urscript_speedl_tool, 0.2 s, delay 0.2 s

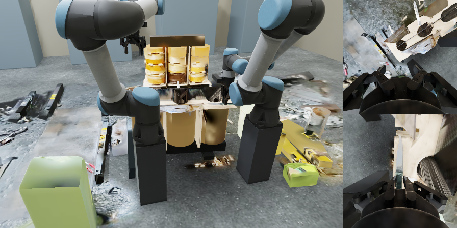R 318 615 1292, 0 100 0, -16 0 99, 21. L -199 337 1283, -1 100 2, 90 1 -43, 85. Camera 653, 0 48 88, 100 0 0

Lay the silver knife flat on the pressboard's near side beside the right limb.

speedl(in_tool([-0.001, 0.000, 0.009, 0.00, 0.00, 0.00]), a=5) # right
rq_move(255) # right
speedl(in_tool([0.000, 0.000, 0.000, 0.00, 0.00, 0.00]), a=5) # left
rq_move(0) # left
